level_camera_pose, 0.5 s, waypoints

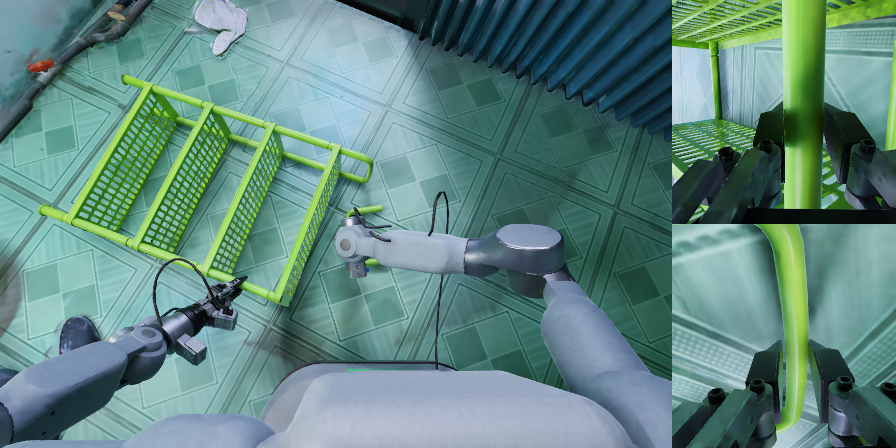R 40 1083 241, -2 97 26, -99 1 -12, 17. L -239 928 92, 48 68 55, -23 71 -67, 22. Camera 1103, 0 97 26, 100 0 0
R510771310498597526401501488017 L440732273548568555477571433022

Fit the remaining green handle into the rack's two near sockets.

R509760311497596526401500488000 L440732273548568555477571433000
